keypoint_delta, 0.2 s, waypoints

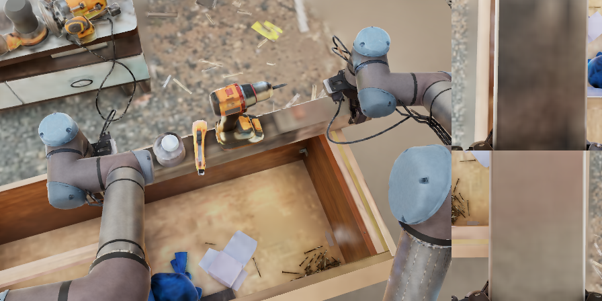R 339 1197 675, 4 100 0, -29 1 96, 78. L -340 1223 469, 4 100 0, 30 -1 -95, 78. Camera 1641, 0 91 42, 100 0 0

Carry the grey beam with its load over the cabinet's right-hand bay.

R500504500499500509502501489 L501505499497501508502501489
